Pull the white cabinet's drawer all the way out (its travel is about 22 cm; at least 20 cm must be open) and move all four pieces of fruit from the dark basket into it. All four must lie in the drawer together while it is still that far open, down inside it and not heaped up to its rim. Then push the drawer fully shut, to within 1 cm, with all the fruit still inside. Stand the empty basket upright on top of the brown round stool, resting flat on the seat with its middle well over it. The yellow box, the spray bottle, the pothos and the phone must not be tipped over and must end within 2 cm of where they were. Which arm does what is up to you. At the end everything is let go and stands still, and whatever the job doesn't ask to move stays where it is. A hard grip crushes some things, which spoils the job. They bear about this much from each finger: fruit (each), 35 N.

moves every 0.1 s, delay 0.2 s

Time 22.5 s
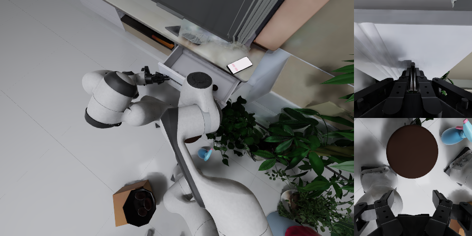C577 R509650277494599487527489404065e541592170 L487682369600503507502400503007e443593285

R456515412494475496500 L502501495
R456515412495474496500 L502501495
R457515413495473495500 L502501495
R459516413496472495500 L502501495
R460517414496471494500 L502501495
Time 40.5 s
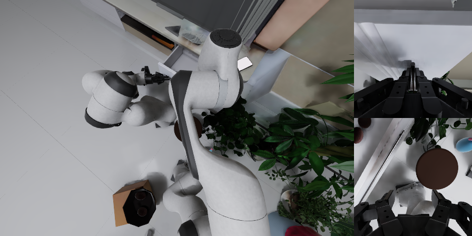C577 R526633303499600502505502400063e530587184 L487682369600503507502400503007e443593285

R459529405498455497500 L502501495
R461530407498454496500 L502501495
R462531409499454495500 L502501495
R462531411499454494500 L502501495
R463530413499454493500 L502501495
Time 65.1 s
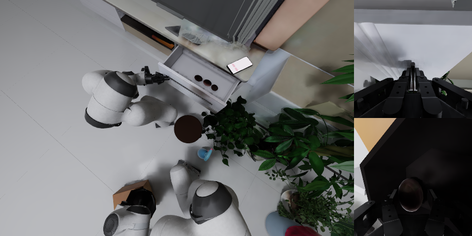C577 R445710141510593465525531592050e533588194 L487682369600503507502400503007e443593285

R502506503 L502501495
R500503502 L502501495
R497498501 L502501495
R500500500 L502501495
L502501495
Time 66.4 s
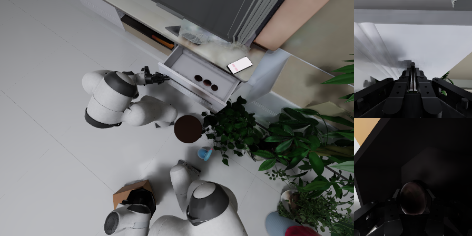C577 R446712142512593466524530592042e531587194 L487682369600503507502400503007e443593285

R499481502 L502501495
R499464504 L502501495
R499449505 L502501495
R498435505 L502501495
R498428505 L502501495
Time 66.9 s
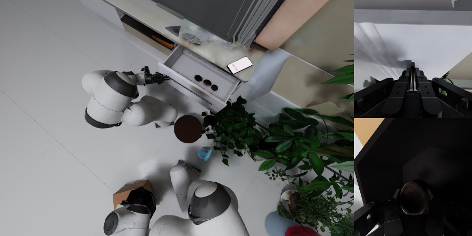C577 R446710142512593466523531592041e534588194 L487682369600503507502400503007e443593285

R500436505 L502501495
R502447506502502500500 L502501495
R503465507503503499500 L502501495
R503478508503503498500 L502501495
R503486508504502498500 L502501495
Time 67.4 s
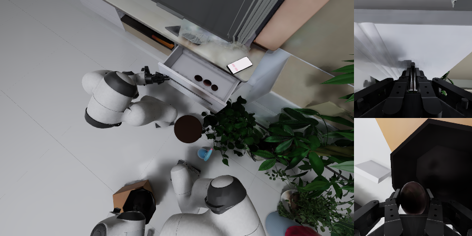C577 R445691141511592464522533592041e545592197 L487682369600503507502400503007e443593285

R502489508504502498500 L502501495
R502489508504502498500 L502501495
R502489507503502498500 L502501495
R501489506502502499500 L502501495
R501491503 L502501495
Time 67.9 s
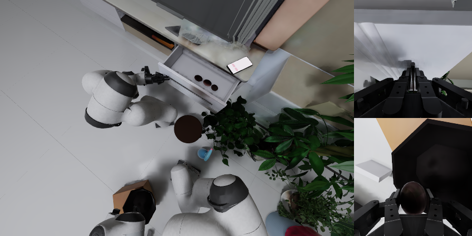C577 R445689142512593465523532592041e547593198 L487682369600503507502400503007e443593285

R501495502 L502501495
R501498501 L502501495
R501501500 L502501495
R501502500 L502501495
R500502500 L502501495
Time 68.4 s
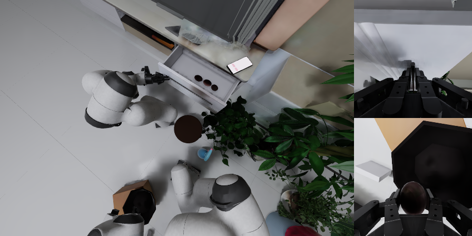C577 R445686143512593466525530592041e549593198 L487682369600503507502400503007e443593285

R500502500 L502501495
R500502500 L502501495
R500502500 L502501495
R500502500 L502501495
R500502500 L502501495
L502501495
L502501495
L502501495
L502501495
R499492507500503500500 L502501495
R499484515500506500500 L502501495
R499476535500516500500 L502501495
R500470552500523500500 L502501495
R503467575501534501500 L502501495
R507467590501542502500 L502501495
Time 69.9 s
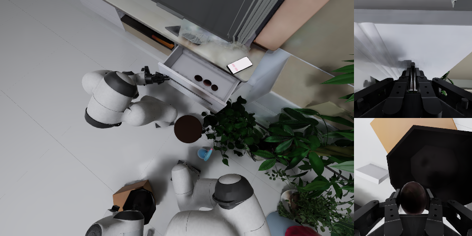C577 R444684149510593465533530590041e552595196 L487682369600503507502400503007e443593285

R514469603501550503500 L502501495
R520471610501555503500 L502501495
R529472611502558504500 L502501495
R535471610503560504500 L502501495
R546469604505562503500 L502501495
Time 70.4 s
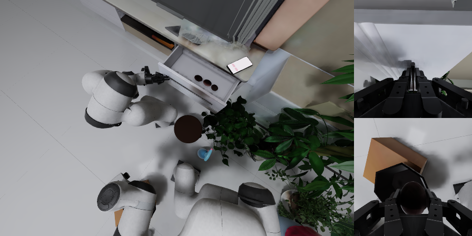C577 R445673186490594466576529559041e568607183 L487682369600503507502400503007e443593285

R553467599506563502500 L502501495
R563464593508563501500 L502501495
R570460589508563499500 L502501495
R576459585508562498500 L502501495
R579458582507562497500 L502501495
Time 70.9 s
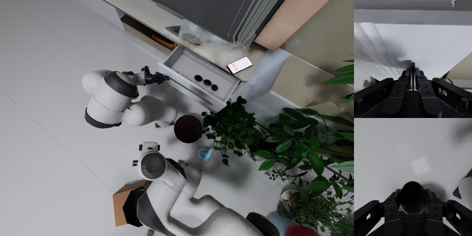C577 R462662227469595491595530490041e570620155 L487682369600503507502400503007e443593285

R579459583505562496500 L502501495
R577460586504562495500 L502501495
R571463595502562495500 L502501495
R565467603500561495500 L502501495
R558471611498560496500 L502501495
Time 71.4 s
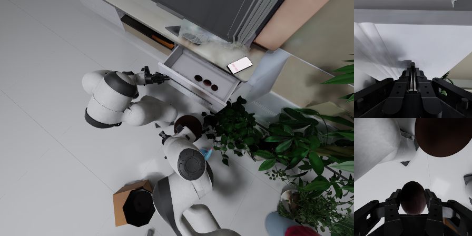C577 R493648257478595523561532428041e552618137 L487682369600503507502400503007e443593285

R554474618497559497500 L502501495
R548477624497557497500 L502501495
R543480628497555498500 L502501495
R535484631497550498500 L502501495
R529488633497546499500 L502501495
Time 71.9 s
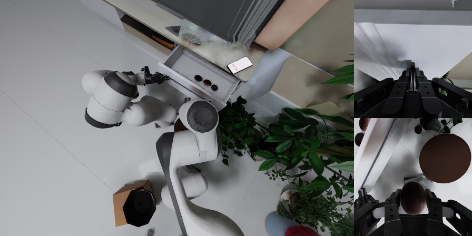C577 R516638293500595531495531405041e530595156 L487682369600503507502400503007e443593285

R520495631498537499500 L502501495
R512501627498530500500 L502501495
R503510618498520501500 L502501495
R497516610498513502500 L502501495
R493525599498507503500 L502501495
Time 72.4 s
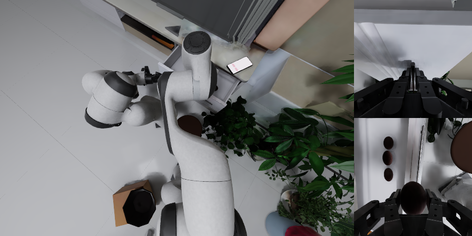C577 R528637335516596525450529418041e516586199 L487682369600503507502400503007e443593285

R490531590498503503500 L502501495
R490539577499500503500 L502501495
R491544567499498503500 L502501495
R493548554499497503500 L502501495
R495548546500496503500 L502501495
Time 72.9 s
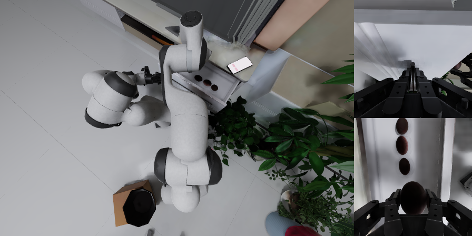C577 R528650366518596521443527422041e510598233 L487682369600503507502400503007e443593285

R497547538501496503500 L502501495
R497546533502497503500 L502501495
R497544528503497503500 L502501495
R496542525503497503500 L502501495
R495540522503497504500 L502501495
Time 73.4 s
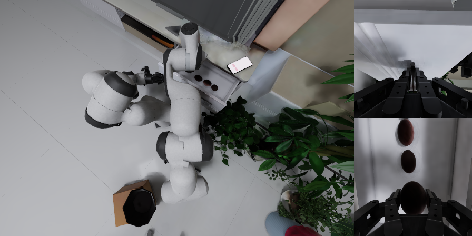C577 R531670379518597518444525421041e510609247 L487682369600503507502400503007e443593285

R495538520503497504500 L502501495
R494536518503498504500 L502501495
R494534517502498504500 L502501495
R493532515502498504500 L502501495
R493530515502498504500 L502501495
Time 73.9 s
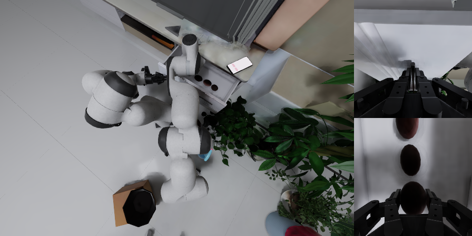C577 R533686384518596519444526421041e510616252 L487682369600503507502400503007e443593285

R492525515503497504500 L502501495
R492521515503497504500 L502501495
R491513513503498504500 L502501495
R490506511503498504500 L502501495
R489501510503498504500 L502501495
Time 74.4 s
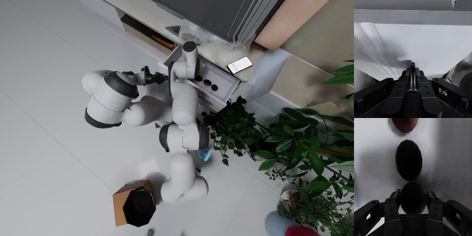C577 R535697386519596519445526421041e510620256 L487682369600503507502400503007e443593285

R488499509503498505500 L502501495
R488499509503498505500 L502501495
R489499509502498504500 L502501495
R491499507502498503500 L502501495
R494500505 L502501495
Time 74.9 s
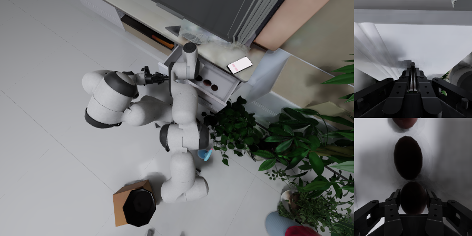C577 R534698387517597520445526421041e510621256 L487682369600503507502400503007e443593285

R497501503 L502501495
L502501495
L502501495
L502501495
L502501495
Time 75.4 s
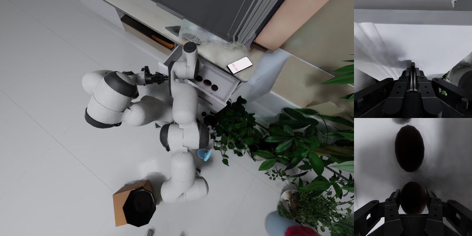C577 R532698388515597521445526420041e511621257 L487682369600503507502400503007e443593285

L502501495
L502501495
R499500500500500500514 L502501495
R500500500500500500514 L502501495
R498489497500500500511 L502501495
R496478494 L502501495
R494460489 L502501495
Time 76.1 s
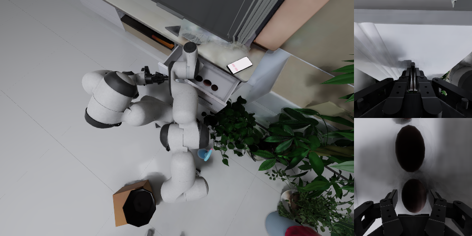C577 R532698389515597522445526420054e511621256 L487682369600503507502400503007e443593285

R492446482 L502501495
R489428472497500501500 L502501495
R488416464496500500500 L502501495
R490410456495500500500 L502501495
R492409450494500500500 L502501495e504497506
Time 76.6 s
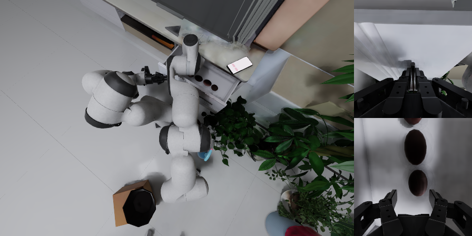C577 R530682388513596524445527421055e511616253 L487682369600503507502400503007e443593285

R496414441493500500500 L502501495e505497506
R499420435492500500500 L502501495
R502434423490499501500 L502501495
R503445413489498502500 L502501495
R502465401489496502500 L502501495
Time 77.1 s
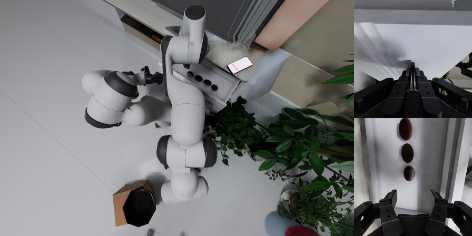C577 R525648373509597521446522419055e511604240 L487682369600503507503400503007e443593285

R500481392489495503500 L502501495
R495496384489494502500 L502501495
R490505379489493502500 L502501495
R484512377490491501480 L502501495
R479515377491490501480 L502501495e508494511
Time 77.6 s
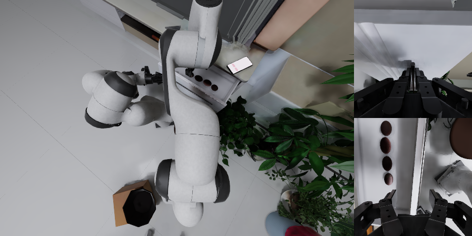C577 R524633344502599512450512414055e513591219 L487682369600503507503400503007e444593285

R475517378493490500483 L502501495e509494511
R472519380494489500493 L502501495
R470520383494488499500 L502501495
R469521385495488498500 L502501495
R468522389495487498500 L502501495
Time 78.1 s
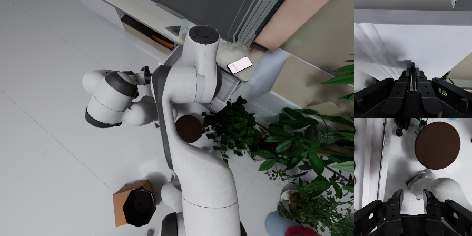C577 R513634308497600503461502408035e518585188 L487682369600503507503400503007e444592286

R467523392495487498500 L502501495
R464524396495486498500 L502501495
R461525399495485498500 L502501495
R456526403494484499500 L502501495
R453527406494483499500 L502501495
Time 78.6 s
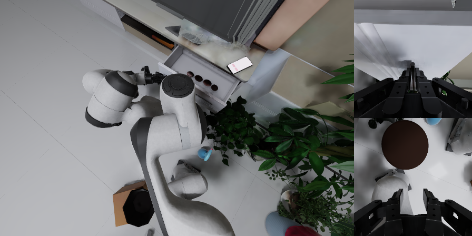C577 R498638273497600497480496402035e525591161 L487682369600504507503400503007e444592286

R450527410493482499500 L507501502
R449528413492481498500 L512501509e510491527
R447528417491479498500 L520501520e512489539
R446529420490478497500 L528501532
R445529424490477495500 L538501545
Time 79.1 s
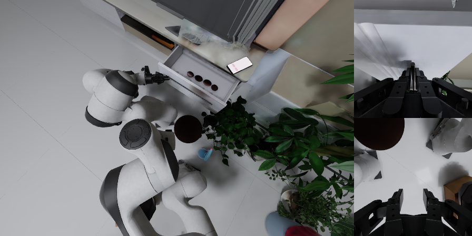C577 R475644242498599489508489401035e533599148 L487682369600503506503400504007e445592288

R445530427489476494500 L544501554
R444531430489474493500 L547501559
R443532434489473492500 L548501561
R442533437490471491500 L547501560
R440533439490471491500 L546501558
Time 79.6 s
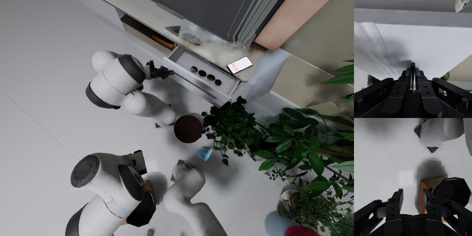C577 R451653214507598479540478411035e537598152 L497682383600503506502400505007e451589304

R441535438491470491500 L545501557
R443537436491470491500 L544501556503501499493
R448539435492471491500 L540501550503501500493
R451541435493472491500 L536501545503501500493
R459543439494474491500 L531501538e547515532
